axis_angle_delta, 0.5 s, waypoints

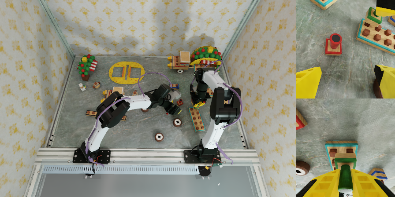R 291 -305 72, -25 -3 -97, 15 -99 -1, 15. L 297 -174 45, 12 -74 -66, -85 -42 32, 82. Camera -165 3 954, 49 -1 -87, 0 -100 1

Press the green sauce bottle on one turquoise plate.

right position: 0.1 -0.7 0.0; rotation: -0.63 0.48 0.61 0.7; gripper: 0.0
left gripper: 8.2
